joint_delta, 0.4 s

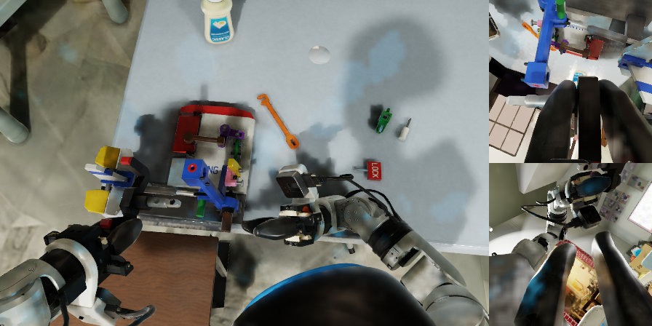R joints -27 -29 23 17 74 44 81, 194 -15 130, -1 84 54, 39 50 -77, 22. L joints -99 109 -75 -27 52 -49 -1, 252 141 185, 48 -51 -72, 43 85 -31, 12. Camera 111 33 661, 33 -11 -94, -32 -95 0

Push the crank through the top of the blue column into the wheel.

R500500500500500500500499 L432438366559597561516488
